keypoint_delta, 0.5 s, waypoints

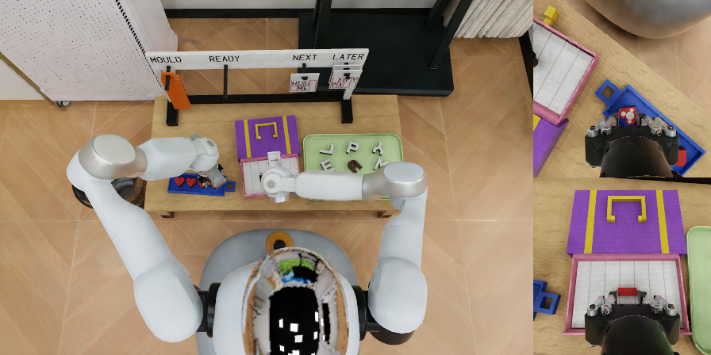R 10 1336 420, -4 93 36, 99 0 11, 36. L -201 1342 394, 0 100 0, -79 0 -61, 33. Camera 1584, -1 96 29, 100 1 0

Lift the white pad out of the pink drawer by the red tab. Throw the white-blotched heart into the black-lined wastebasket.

R500472499510500502489500499 L500500500508500507492500494
